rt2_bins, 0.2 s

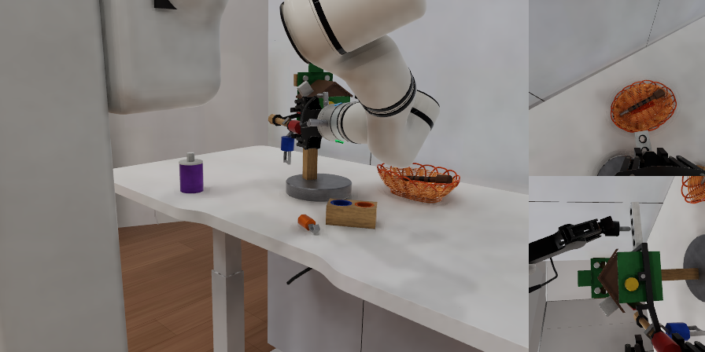R 299 -37 168, 43 89 -12, -5 -11 -99, 41. L 478 -53 226, 30 -18 -94, -55 -83 -2, 24. Camera -362 -607 282, 69 68 -24, 70 -71 0

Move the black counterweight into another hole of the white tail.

0 128 128 128 128 128 128 88 132 127 127 128 128 128 255
